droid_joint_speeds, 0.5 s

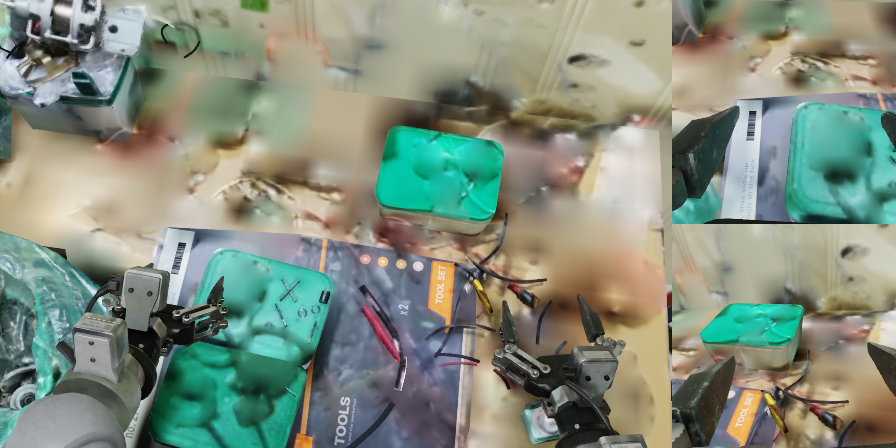R joints -101 77 33 128 12 -13 -1, 419 -210 173, 95 14 -27, 15 -99 0, 88. L joints 81 -41 -18 -136 -58 34 -37, 427 217 171, 81 -12 -58, -13 -99 2, 88. Camera 115 16 1010, 42 3 -91, 6 -100 0

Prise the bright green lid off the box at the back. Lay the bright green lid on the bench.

[0.00, -0.10, -0.05, 0.00, 0.07, 0.02, 0.10, 0.00, -0.55, -0.02, 0.15, 0.34, -0.63, 0.16, 0.16, 0.16]
